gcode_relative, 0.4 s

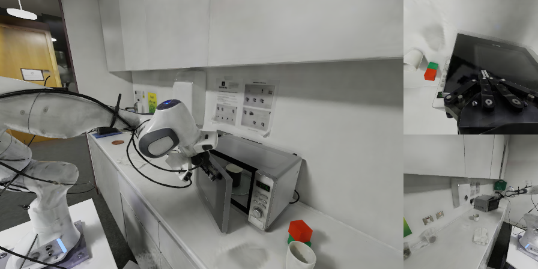R 502 -410 217, 51 -8 -86, 15 99 0, 0. Camera 97 -789 571, 64 71 -31, 75 -66 3

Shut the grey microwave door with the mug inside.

G91 G1 X31.4 Y-23.7 Z-5.5
